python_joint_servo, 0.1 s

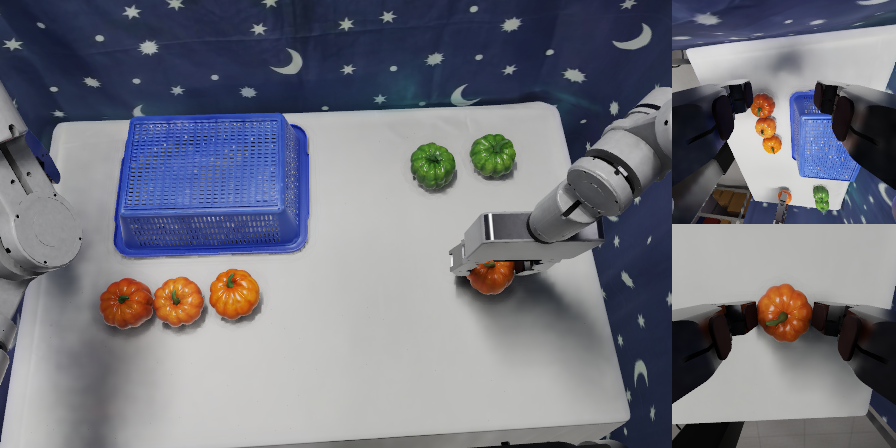R joints 33 94 96 105 -33 10 42, 396 -265 43, 17 -2 -99, -10 -100 1, 75. L joints 11 98 62 59 -141 137 -59, 480 439 196, -13 -5 -99, 98 -14 -12, 101. Camera 66 21 1018, 40 -3 -92, -7 -100 0
right.servo_j([0.576, 1.638, 1.682, 1.828, -0.571, 0.178, 0.726])
right.gripper.move(0.075)
left.servo_j([0.197, 1.712, 1.087, 1.032, -2.462, 2.393, -1.032])
left.gripper.move(0.101)

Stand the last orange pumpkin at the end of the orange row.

right.servo_j([0.590, 1.634, 1.689, 1.832, -0.571, 0.190, 0.724])
right.gripper.move(0.074)
left.servo_j([0.201, 1.713, 1.084, 1.033, -2.462, 2.391, -1.038])
